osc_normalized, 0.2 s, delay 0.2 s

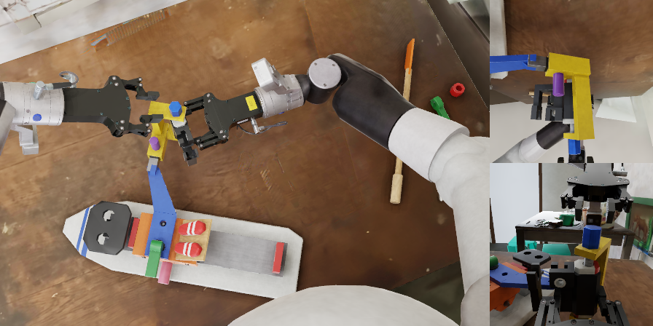R 476 -40 138, 9 99 5, 99 -9 6, 46. L 492 1 241, -20 -84 -51, 97 -24 1, 30. Camera 154 5 979, 25 -12 -96, -44 -90 0

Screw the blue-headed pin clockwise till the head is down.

[-0.006, 0.002, -0.005, 0.000, 0.004, 0.006, -0.75, 0.001, 0.001, 0.001, 0.000, 0.001, -0.001, 0.14]
